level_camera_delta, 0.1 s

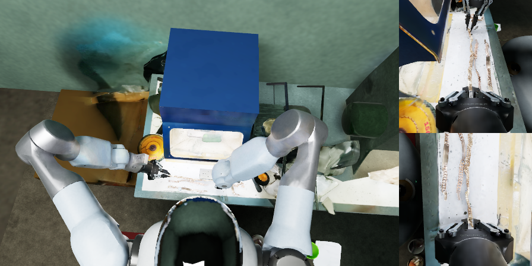R 111 1285 314, 1 99 16, 7 -17 98, 13. L -117 1284 334, 64 77 -5, -8 1 -100, 10. Camera 1299, 2 92 39, 100 -2 0

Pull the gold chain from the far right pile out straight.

R498499503501500500488 L500501499500500500494
